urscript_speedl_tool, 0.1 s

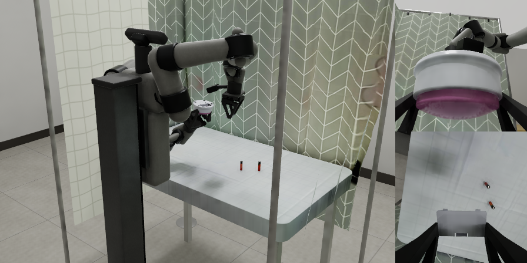R 135 542 1690, -8 100 3, 37 0 93, 49. L 24 555 1784, 47 -76 -45, -70 -2 -71, 79. Camera 824, 0 34 94, 100 0 0

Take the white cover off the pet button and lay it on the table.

speedl(in_tool([-0.044, -0.005, 0.145, 0.00, -0.08, -0.51]), a=5) # right
rq_move(127) # right
speedl(in_tool([0.000, 0.000, 0.000, 0.00, 0.00, 0.00]), a=5) # left
rq_move(65) # left
